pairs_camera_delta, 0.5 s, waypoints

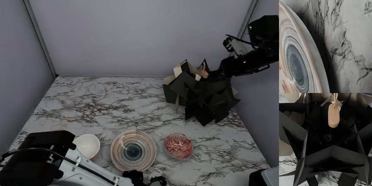R 334 -82 627, -15 16 98, 97 -16 18, 56. L -19 303 612, 2 -7 100, 2 100 7, 8. Camera 647, 1 -76 -65

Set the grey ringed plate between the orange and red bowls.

R: position x=+0 y=+0 z=+0 grip=+1 | L: position x=+0 y=+1 z=+1 rotation rx=+0.2 ry=-0.3 rz=+0.2 grip=+20
